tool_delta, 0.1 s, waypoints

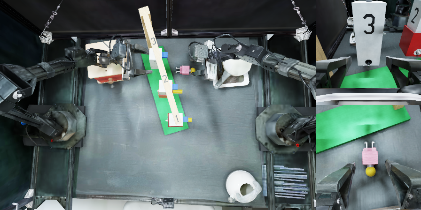R 104 785 253, -68 74 1, 4 2 100, 53. L -69 710 251, 97 24 -2, -2 0 -100, 64. Camera 851, -5 99 11, 100 5 0

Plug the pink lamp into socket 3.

R499500500500500500501 L502499508500500500499
